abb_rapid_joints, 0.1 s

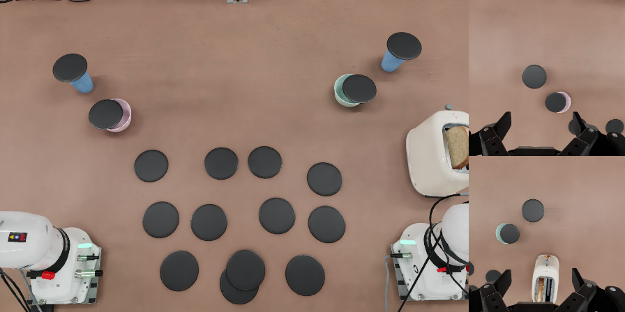R joints -5 -1 -7 -88 2 86 -13, 528 -630 499, 0 2 -100, 3 -100 -2, 88. L joints -3 3 3 -89 -2 92 -3, 577 525 460, 2 -4 -100, 6 -100 4, 89. Camera -90 17 1032, 36 1 -93, -1 -100 -2
T_ROB_R: MoveAbsJ [-5.3,-1.0,-6.7,-88.4,1.6,86.4,-13.2], vmax, fine, tool0;
T_ROB_R: g_MoveTo 88.3;
T_ROB_L: MoveAbsJ [-3.0,3.5,2.6,-88.8,-2.1,92.5,-3.0], vmax, fine, tool0;
T_ROB_L: g_MoveTo 88.6;

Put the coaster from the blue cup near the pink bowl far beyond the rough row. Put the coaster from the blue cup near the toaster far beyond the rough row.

T_ROB_R: MoveAbsJ [-5.6,-0.6,-7.1,-88.7,2.9,86.9,-13.9], vmax, fine, tool0;
T_ROB_R: g_MoveTo 48.9;
T_ROB_L: MoveAbsJ [-2.6,3.1,2.9,-90.0,-3.1,93.6,-2.2], vmax, fine, tool0;
T_ROB_L: g_MoveTo 48.6;
